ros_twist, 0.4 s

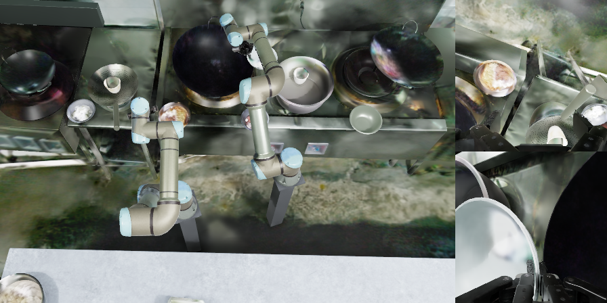R 734 -330 204, -18 -40 -90, 43 79 -43, 7. L 367 367 420, 47 0 -88, -2 100 -1, 88. Camera -858 336 2160, 45 -15 -88, -32 -95 0

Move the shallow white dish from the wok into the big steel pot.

right_twist: {linear: {x: -0.235, y: -0.359, z: -0.030}, angular: {x: 0.14, y: -0.18, z: -1.30}}
right_gripper: {position: 0.000}
left_twist: {linear: {x: 0.000, y: 0.000, z: 0.000}, angular: {x: 0.00, y: 0.00, z: 0.00}}
left_gripper: {position: 0.088}
